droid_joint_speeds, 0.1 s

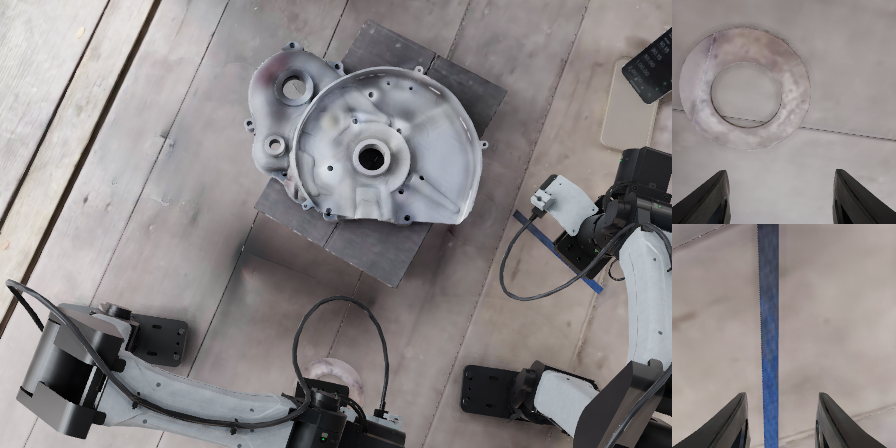R joints -9 83 50 -55 -3 -65, 234 -337 64, 5 5 -100, 82 -57 1, 35. L joints -100 100 77 -66 3 -8, -65 -5 102, -6 -1 -100, -100 4 6, 52. Camera 57 -12 1066, 15 2 -99, 15 -99 0

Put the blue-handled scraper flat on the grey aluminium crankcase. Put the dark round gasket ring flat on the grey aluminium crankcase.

[0.02, 0.07, 0.05, -0.08, 0.06, 0.04, 0.65, -0.05, 0.07, -0.09, 0.17, -0.01, -0.11, 0.47]
